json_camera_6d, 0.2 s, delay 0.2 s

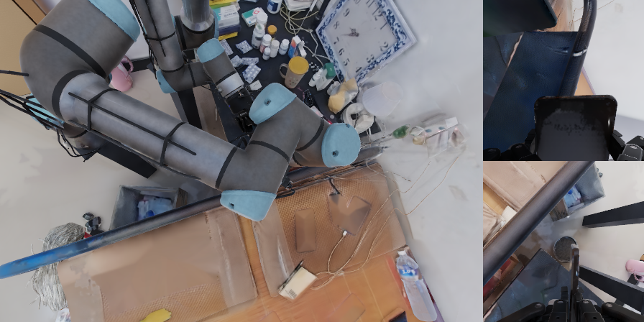R 49 -21 656, -40 2 92, -76 -57 -32, 10. L 67 -69 703, 52 82 26, 44 1 -90, 79. Camera 1041, 8 -25 -96
{"right": {"position": [0.049, -0.021, 0.656], "rotation": [-0.513, 0.824, -0.241, -0.758, -0.566, -0.323], "gripper": 0.010}, "left": {"position": [0.067, -0.069, 0.703], "rotation": [0.734, -0.579, 0.355, 0.440, 0.006, -0.898], "gripper": 0.079}}

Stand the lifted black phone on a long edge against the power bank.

{"right": {"position": [0.049, -0.021, 0.656], "rotation": [-0.513, 0.824, -0.241, -0.759, -0.566, -0.322], "gripper": 0.000}, "left": {"position": [0.067, -0.068, 0.703], "rotation": [0.734, -0.579, 0.355, 0.440, 0.006, -0.898], "gripper": 0.088}}
